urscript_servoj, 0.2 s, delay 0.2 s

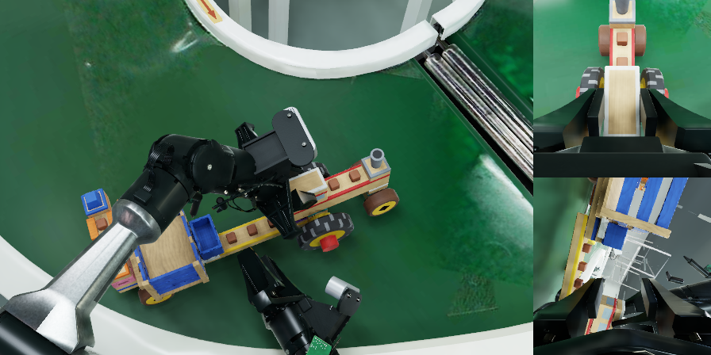R joints 60 110 -47 25 -55 57, 311 98 125, 76 65 -7, -20 33 92, 47. L joints -21 106 -90 -29 51 48, 414 53 151, 35 -53 -78, -83 -55 1, 31. Camera 10 22 1019, 42 9 -90, 20 -98 0
servoj([1.0556, 1.9217, -0.8284, 0.4315, -0.9636, 1.0029]) # right
rq_move(87) # right
servoj([-0.3720, 1.8586, -1.5675, -0.5058, 0.8894, 0.8379]) # left
rq_move(143) # left

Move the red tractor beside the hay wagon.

servoj([1.0556, 1.9222, -0.8271, 0.4321, -0.9636, 1.0029]) # right
rq_move(85) # right
servoj([-0.4017, 1.9349, -1.6379, -0.4013, 0.9302, 0.7365]) # left
rq_move(255) # left
